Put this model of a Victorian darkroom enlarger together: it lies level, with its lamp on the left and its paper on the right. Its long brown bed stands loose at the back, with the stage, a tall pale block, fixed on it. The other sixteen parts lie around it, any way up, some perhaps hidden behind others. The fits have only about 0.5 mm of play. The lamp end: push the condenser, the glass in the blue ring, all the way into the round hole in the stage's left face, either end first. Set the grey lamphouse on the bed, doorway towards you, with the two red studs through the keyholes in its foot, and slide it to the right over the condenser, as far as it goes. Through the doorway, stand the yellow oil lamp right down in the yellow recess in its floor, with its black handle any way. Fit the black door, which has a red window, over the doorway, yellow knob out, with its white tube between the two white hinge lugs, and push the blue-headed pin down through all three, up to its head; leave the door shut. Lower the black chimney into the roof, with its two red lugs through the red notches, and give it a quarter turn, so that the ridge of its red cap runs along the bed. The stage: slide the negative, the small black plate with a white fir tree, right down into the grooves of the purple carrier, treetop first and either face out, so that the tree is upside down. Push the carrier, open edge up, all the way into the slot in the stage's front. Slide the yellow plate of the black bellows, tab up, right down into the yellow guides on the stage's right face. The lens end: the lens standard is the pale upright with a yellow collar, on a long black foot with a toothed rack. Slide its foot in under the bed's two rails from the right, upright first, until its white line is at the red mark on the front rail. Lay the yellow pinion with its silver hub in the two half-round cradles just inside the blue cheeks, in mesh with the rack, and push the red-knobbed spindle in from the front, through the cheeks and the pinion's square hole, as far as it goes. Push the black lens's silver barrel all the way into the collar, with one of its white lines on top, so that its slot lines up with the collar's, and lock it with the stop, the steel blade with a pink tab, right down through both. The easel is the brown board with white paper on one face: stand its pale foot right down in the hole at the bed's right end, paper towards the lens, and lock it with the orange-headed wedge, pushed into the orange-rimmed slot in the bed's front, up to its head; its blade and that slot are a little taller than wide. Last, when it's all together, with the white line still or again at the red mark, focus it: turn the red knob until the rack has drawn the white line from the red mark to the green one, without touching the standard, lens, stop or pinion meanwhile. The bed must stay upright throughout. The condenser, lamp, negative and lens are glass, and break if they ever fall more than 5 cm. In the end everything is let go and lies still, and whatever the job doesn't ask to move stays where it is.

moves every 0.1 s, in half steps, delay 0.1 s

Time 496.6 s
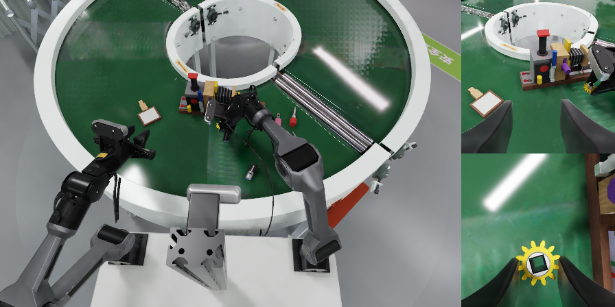C562 R497716394470592526514477596032 L440662355528538588596499470040

R549498512524470461490
R549496518524470461490
R547496518524470461490
R545494522524468459490
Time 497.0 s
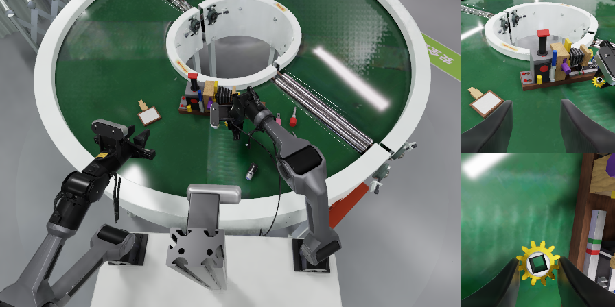C562 R505713396482592534494465593032 L440662355528538588596499470040

R545494524524468459490
R541492528526468457490
R541490530526468457490
R538490534524466457490
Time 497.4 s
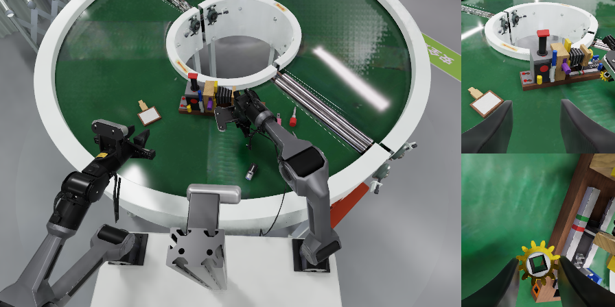C562 R512711399495590542473458587032 L440662355528538588596499470040

R536488534524466457490
R534488536524466455490
R534486536524466453490
R530486537522466451490
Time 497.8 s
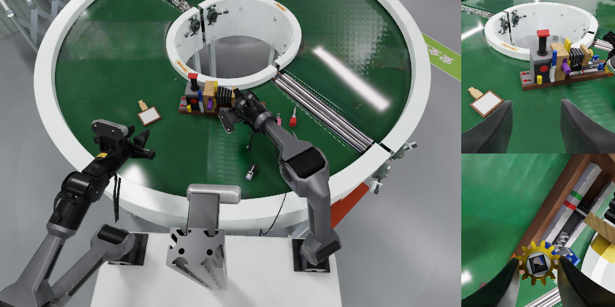C562 R518708404505585552453456576032 L440662355528538588596499470040

R530484537522466451490
R526484539520466451490
R524486539520464449490
R522488539520464449490
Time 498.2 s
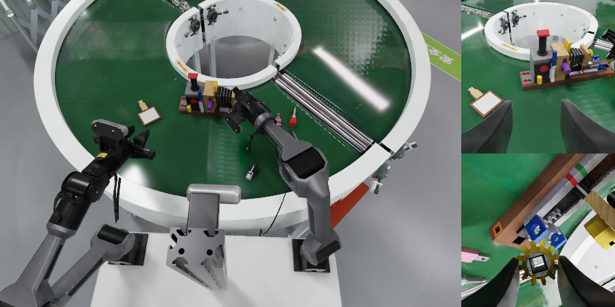C562 R522705409513578561434461564032 L440662355528538588596499470040

R518492539518464447490
R514492539517464445490
R512496539515464443490
R510502538513464443490
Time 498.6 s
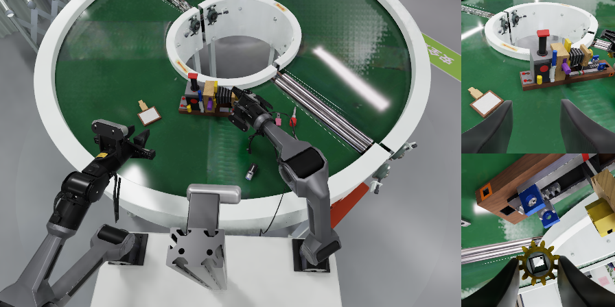C562 R525701414519569570418472550032 L440662355528538588596499470040

R508504538513466443490
R504508536513466443490
R500510536511464441490
R496518532509464441490
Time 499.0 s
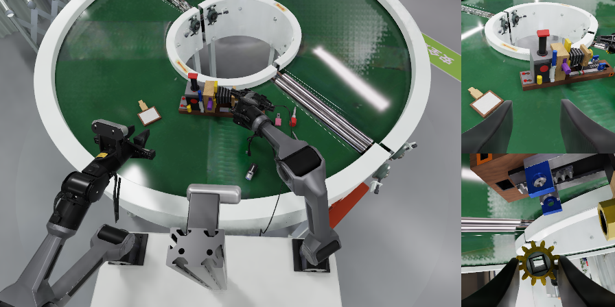C562 R526701419522560577407488536032 L440662355528538588596499470040

R493524530509464439490
R491528524507468446490
R489528519506472454490
R491526514506478462490
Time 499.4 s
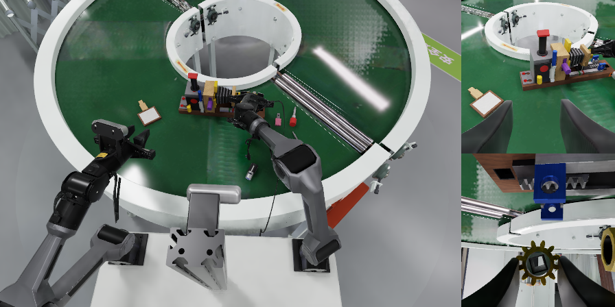C562 R525705423521553582402507520032 L440662355528538588596499470040

R494518510504484468490
R496514506505488474490
R496514504505490476490
R496514502505490478490
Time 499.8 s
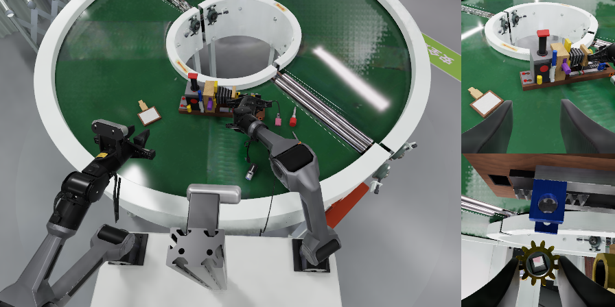C562 R524708424519551584402514514032 L440662355528538588596499470040

R496516502503490478490
R496514502503492478490
R498508502503494478490
R502504502503494480490
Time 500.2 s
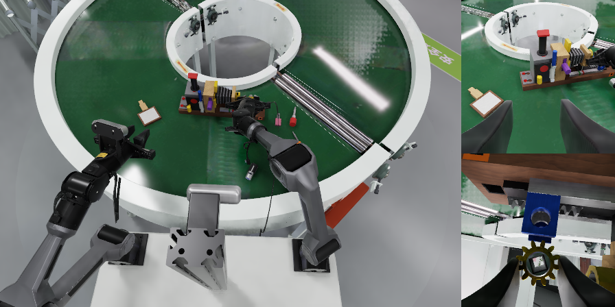C562 R522711423518551584402515512032 L440662355528538588596499470040

R506500504505496480490
R506498504505496480490
R506498504505496480490
R508498504505496480490
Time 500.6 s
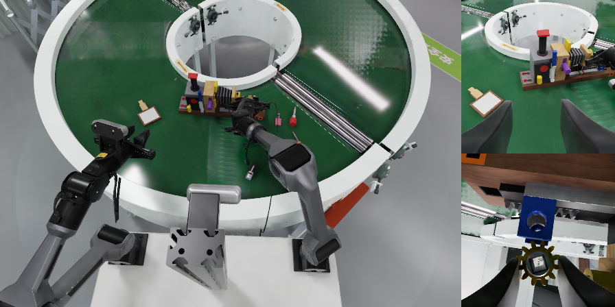C562 R522711423518551584402516511032 L440662355528538588596499470040

R508498504503498484490
R508498502503498488490
R506496502502500492490
R502496500
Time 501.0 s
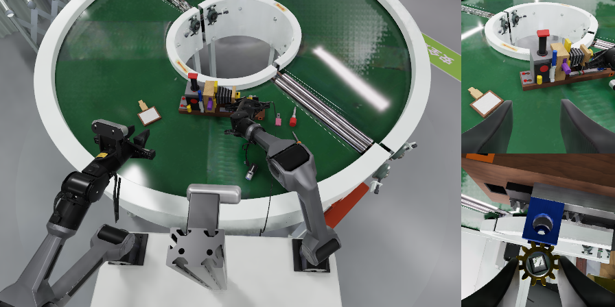C562 R522711424519548585403522509032 L440662355528538588596499470040

hold
hold
hold
hold
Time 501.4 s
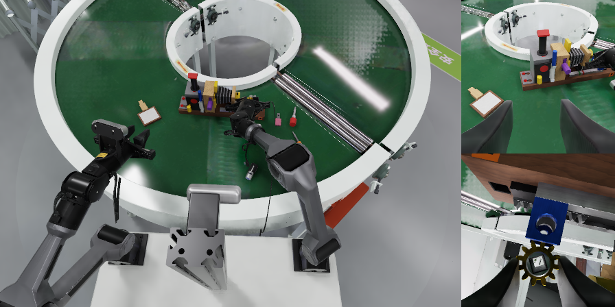C562 R523711424520548585403524509032 L440662355528538588596499470040

R502502502
R502506502
R502508502
R502510502
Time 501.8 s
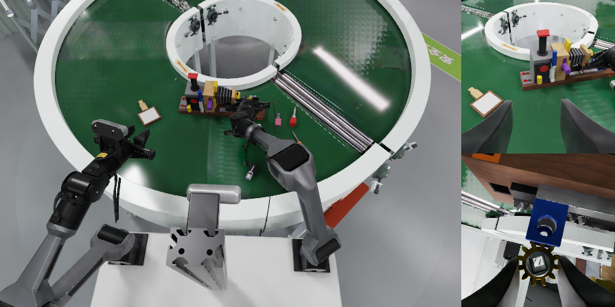C562 R523712424520548585404525509032 L440662355528538588596499470040

R502510502
R502512500
R502512500
R502514498
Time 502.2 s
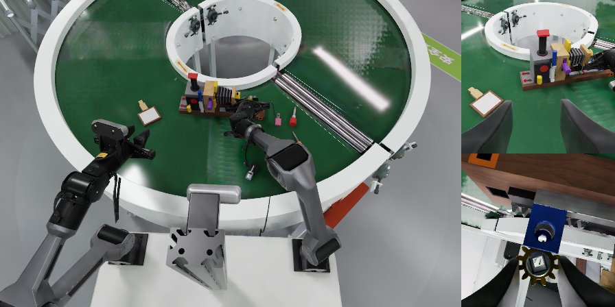C562 R523713424520547586403524509032 L440662355528538588596499470040

R504516498
R502520498
R502524500
R502528500
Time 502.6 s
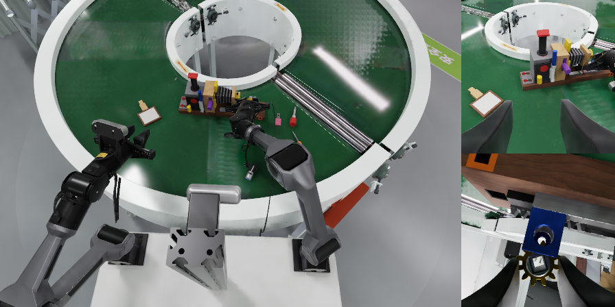C562 R523713424520547586403524510032 L440662355528538588596499470040

R502528500
R502528498
R504528498
R504528498
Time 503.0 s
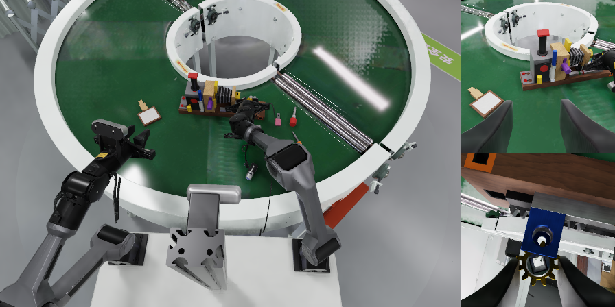C562 R523713424521546587403524510032 L440662355528538588596499470040

R502528498
R502528498
R502526498
R502526498
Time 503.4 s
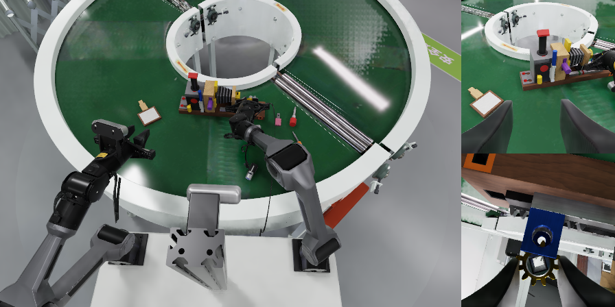C562 R523713424521545587403524511032 L440662355528538588596499470040

R502524496
R502524496
R502524496
R502522498
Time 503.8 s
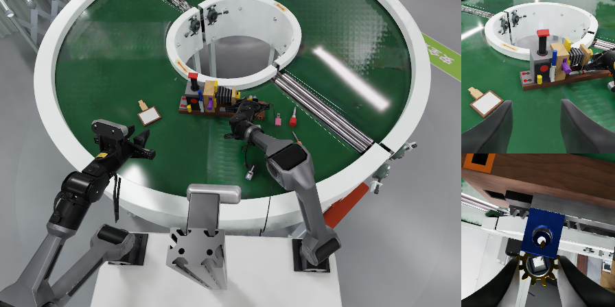C562 R523713424521545587403524511032 L440662355528538588596499470040

R502524496
R502524496
R502522496
R502522496
R502524496
R502522496
R506510498
R510498500496498500490
R510498500
R510500500
R510500500
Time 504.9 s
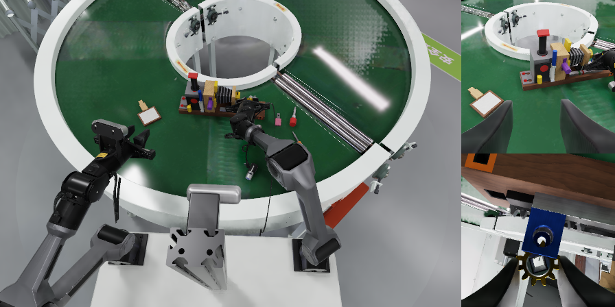C562 R523713424520546587403524509033 L440662355528538588596499470040

R510500500
R510500500
R510500500
R508500500
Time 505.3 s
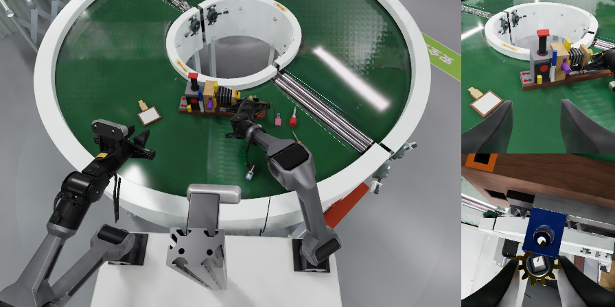C562 R523713424519546587403524508033 L440662355528538588596499470040

R508500500
R508500500
R508500500
R506500500
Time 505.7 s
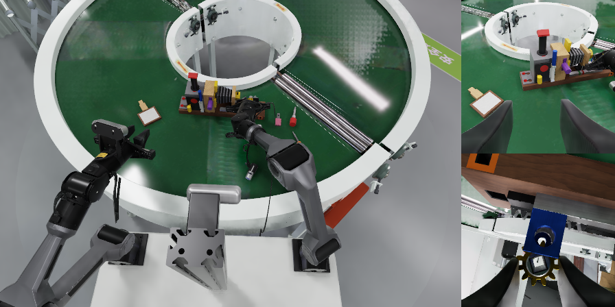C562 R523713424519547586403523508033 L440662355528538588596499470040

R506500502
R506498502
R504498502
R504498502
R504500502
R504500502
R504498502
R504498502
hold
R494486500
R492484500
R492486500
R488488501
R484490501
R486492501
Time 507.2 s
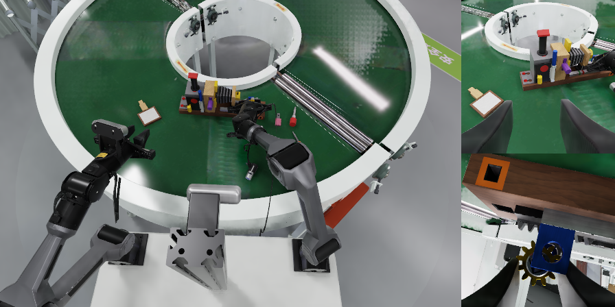C562 R525715424520548585403524509033 L440662355528538588596499470040

R486492503
R486496503
R486498501
R486498501
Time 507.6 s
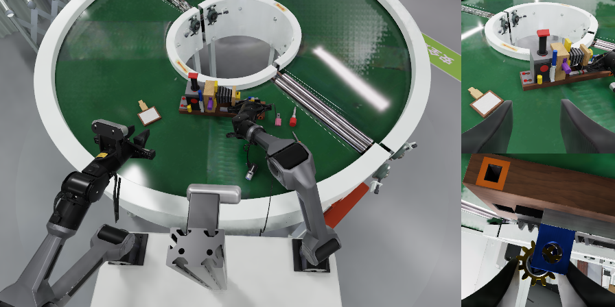C562 R525715424521548585404524510033 L440662355528538588596499470040

R486500501
R486500501
R486498501
R486498501
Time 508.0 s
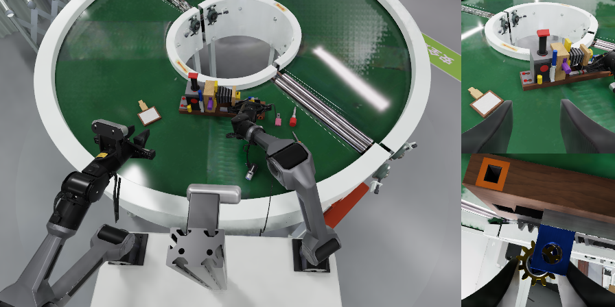C562 R525715424521548585404525510033 L440662355528538588596499470040

R486498501
R486498501
R486498501
R488498501
R488498501
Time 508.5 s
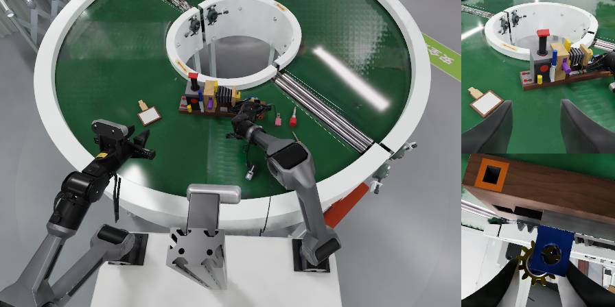C562 R525716424521547585404524511033 L440662355528538588596499470040

R490498500
R490498500
R494498500
R496496500
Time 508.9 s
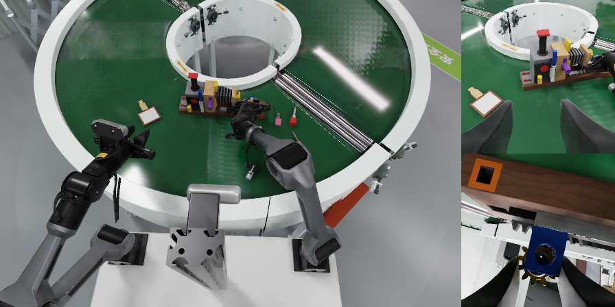C562 R524716424520547586403524509033 L440662355528538588596499470040

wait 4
R500502500
R500506502
R500508502
R500510500
R502508500
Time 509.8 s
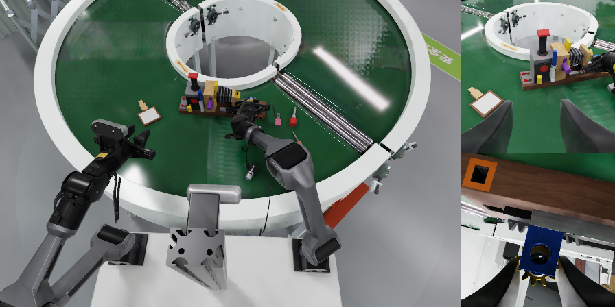C562 R523716424520547586403524509033 L440662355528538588596499470040

R502506500
R502506500
R502504500
R502504500
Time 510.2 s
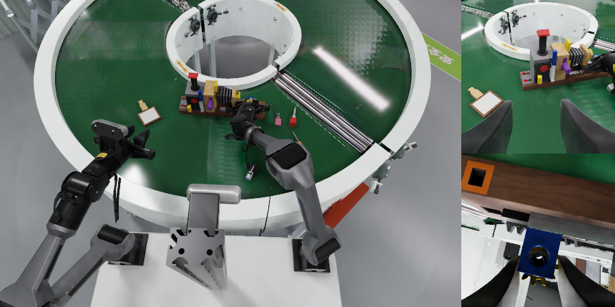C562 R523716425520547586403523509033 L440662355528538588596499470040

R502504500
R502504500
R502504500
R502504500
R502504500
R502504500
hold
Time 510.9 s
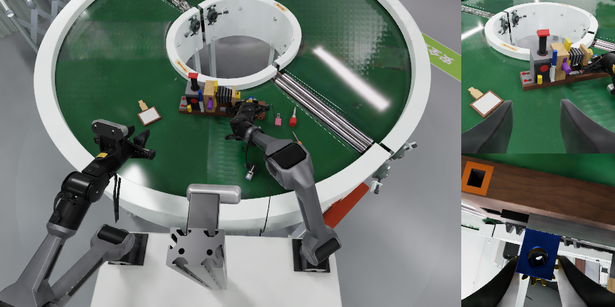C562 R523717425519547586403524509033 L440662355528538588596499470040

hold
R502502500498500500514
R502502500498500500513
R502502500498500500510
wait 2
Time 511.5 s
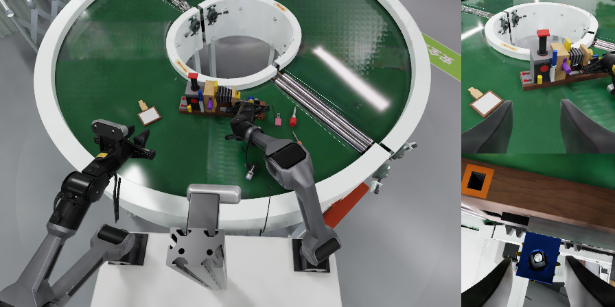C562 R523717425520547586403524509044 L440662355528538588596499470040

hold
hold
hold
R500496500
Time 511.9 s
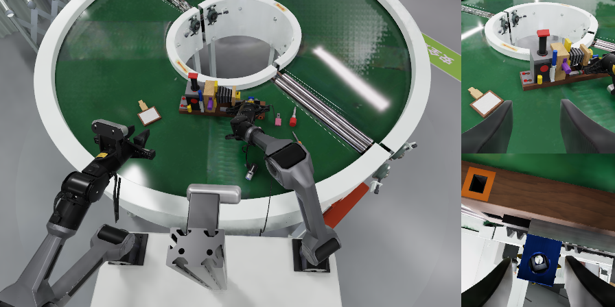C562 R523717424520548586403524509044 L440662355528538588596499470040

R500496500
R500496502
R500496502
R500496500
R498496500
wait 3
R497492486
R495486472
R490476448
R487472431
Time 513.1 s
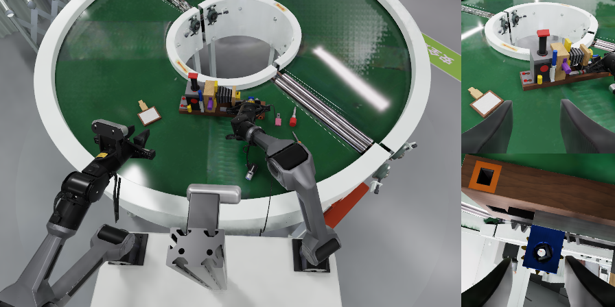C562 R523715423519548586403524508044 L440662355528538588596499470040

R489482446
R512480455498512510500
R534480458499520520500
R550484466499528528500
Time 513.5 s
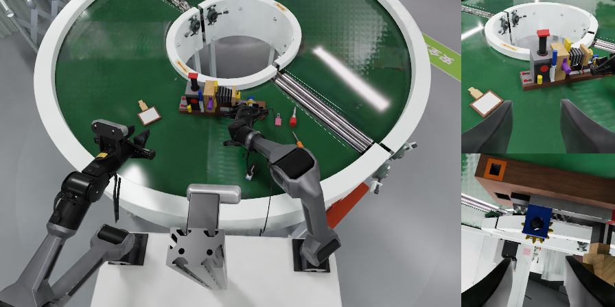C562 R521709414518548586402520509044 L440662355528538588596499470040

R551492476502532532500
R551502486502534534500
R549510488500534536500
R545514488500532536500
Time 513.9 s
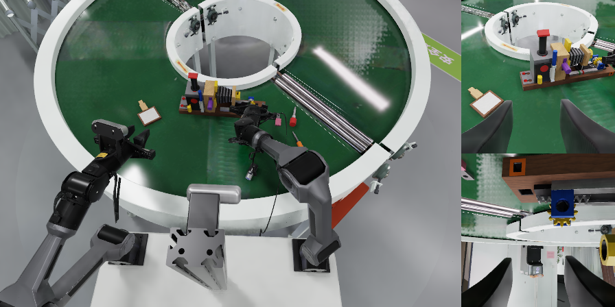C562 R528704411523550584403501525044 L440662355528538588596499470040

R543516488500532536500
R539518488502532536500
R538520490502532538500
R538522490502532538500
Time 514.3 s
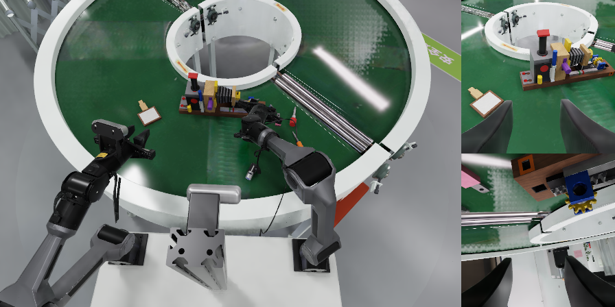C562 R534703410526553581411481542044 L440662355528538588596499470040

R535524488502532538500
R533524488502530538500
R529526489502530538500
R528526491502530538500
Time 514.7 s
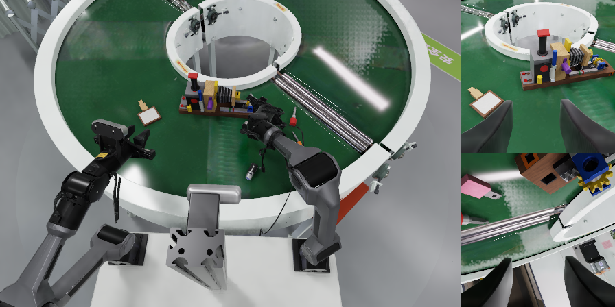C562 R541702408530556578425463555044 L440662355528538588596499470040

R524528491502530540500
R522530491502530540500
R520530491502530540500
R518532493504528540500
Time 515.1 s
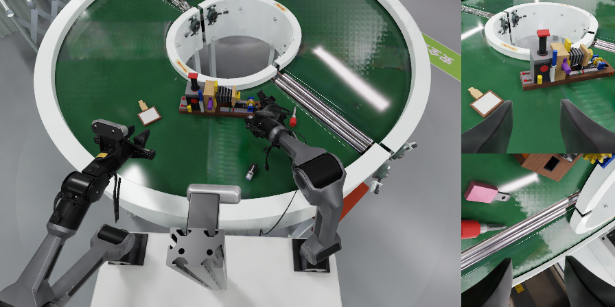C562 R546703407532559574446448565044 L440662355528538588596499470040

R516532493504528540500
R514532493504528542500
R514532493504530542500
R512532493506530542500
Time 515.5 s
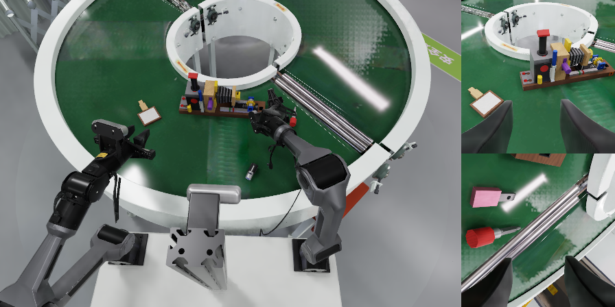C562 R550703406533563571469436571044 L440662355528538588596499470040

R510534494506530542500
R508534494506528542500
R506532496506528542500
R506532496506528544500
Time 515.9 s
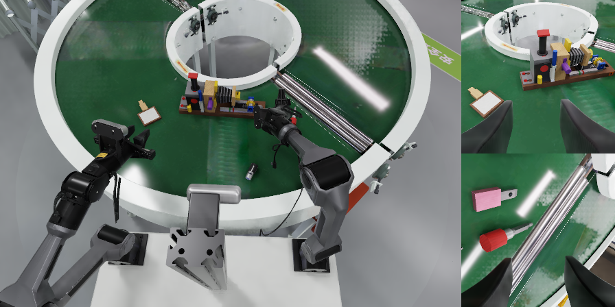C562 R554704404534565568495429571044 L440662355528538588596499470040

R504534496506530544500
R504534496506530544500
R502534498508530544500
R500534498508530544500
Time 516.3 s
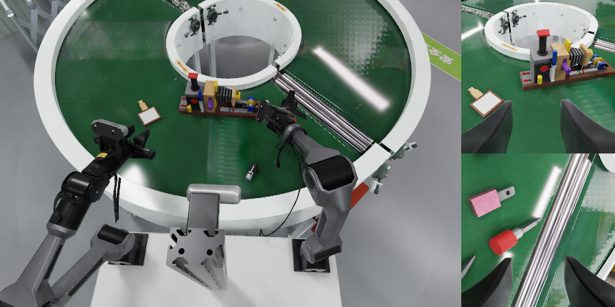C562 R558706403533569565522428565044 L440662355528538588596499470040

R498534498508530544500
R498534498508530544500
R498534500508530544500
R496532500508530544500
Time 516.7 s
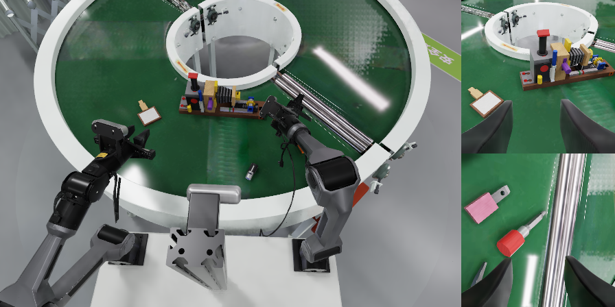C562 R560707402531571563547431555044 L440662355528538588596499470040

R496532500508530544500
R494534500510530544500
R494534502510532544500
R492534504510532546500
